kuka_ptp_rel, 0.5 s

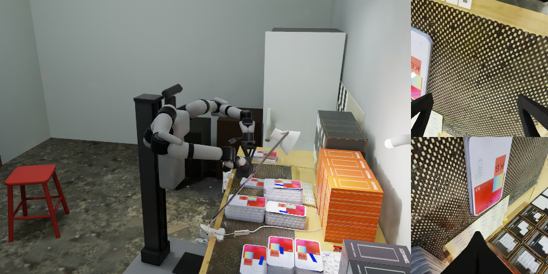R joints -56 65 -52 -104 -45 -47 -19, 504 -123 102, 29 62 -73, -3 76 65, 0. L joints -26 75 -19 -137 -15 -27 -74, 430 132 81, 14 -29 -95, -36 88 -32, 89. Torso joints 520. Base. Camera 834 -1657 863, -32 88 -34, 94 34 0

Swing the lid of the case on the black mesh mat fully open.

L: PTP_REL {A1 -9.60, A2 -17.87, A3 -17.18, A4 0.62, A5 -10.55, A6 11.00, A7 -13.61}
L: GRIP(89.6)
